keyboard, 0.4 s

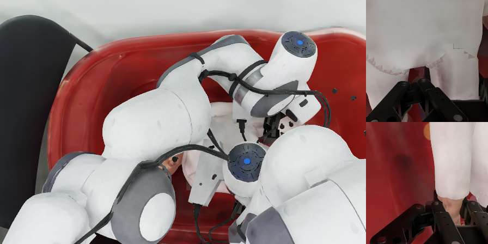R 142 1190 217, 10 99 4, 26 -6 96, 25. L 203 1227 371, -4 98 -20, 9 21 97, 54. Camera 1269, 0 95 30, 100 0 0

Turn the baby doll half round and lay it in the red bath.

R> f8 s1 x25 L> f6 s1 x39
